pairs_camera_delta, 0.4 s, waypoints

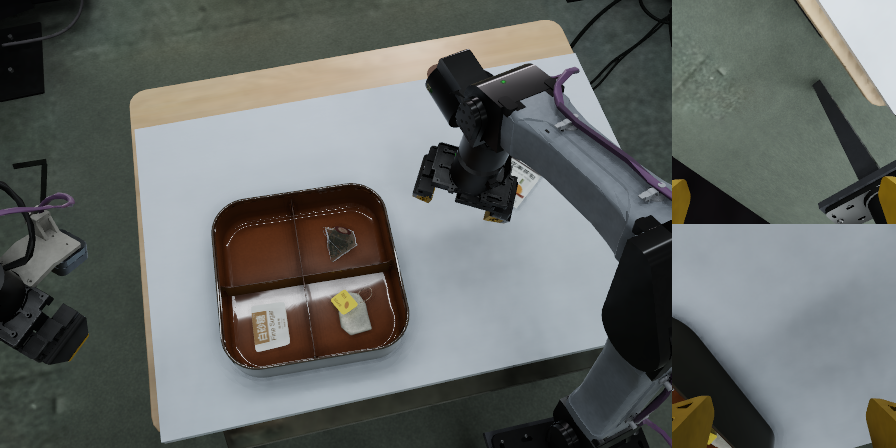R 170 -29 827, -1 40 92, 95 29 -11, 74. L -352 113 701, 0 43 90, 88 43 -20, 92. Camera 852, 0 -42 -91

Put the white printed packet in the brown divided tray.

R: position x=+54 y=-39 z=+31 rotation rx=-2.1 ry=+3.8 rz=+7.1 grip=+7 | L: position x=+0 y=+0 z=+0 rotation rx=-0.1 ry=+0.0 rz=+0.0 grip=+1
